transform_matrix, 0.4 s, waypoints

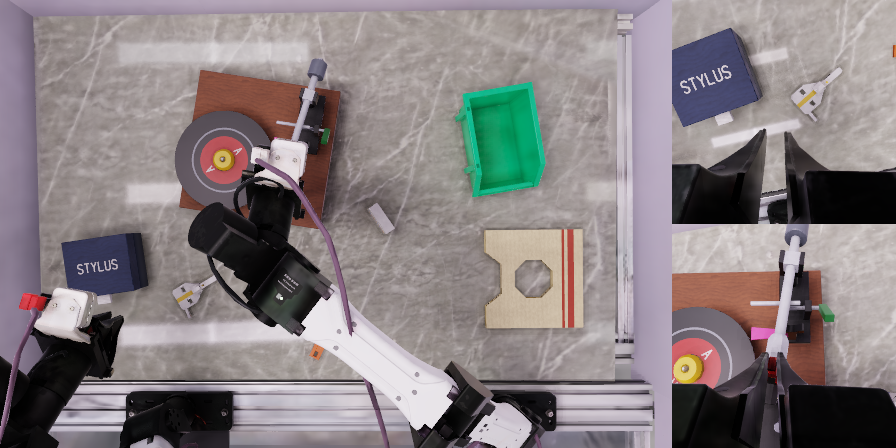R 450 84 180, 88 -12 -46, -17 -98 -6, 8. L 216 344 192, 62 -13 -77, -21 -98 0, 14. Camera 359 1 856, 0 1 -100, 0 -100 -1
right matrix: 0.440 -0.170 0.882 0.450 -0.133 -0.984 -0.123 0.084 0.888 -0.063 -0.455 0.180; gripper: 0.008
left matrix: 0.753 -0.208 0.625 0.216 -0.159 -0.978 -0.134 0.344 0.639 0.001 -0.769 0.192; gripper: 0.014

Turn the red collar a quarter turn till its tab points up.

right matrix: 0.448 -0.182 0.875 0.445 -0.055 -0.983 -0.176 0.071 0.892 0.030 -0.451 0.177; gripper: 0.000
left matrix: 0.752 -0.212 0.624 0.216 -0.163 -0.977 -0.135 0.344 0.638 0.000 -0.770 0.192; gripper: 0.015
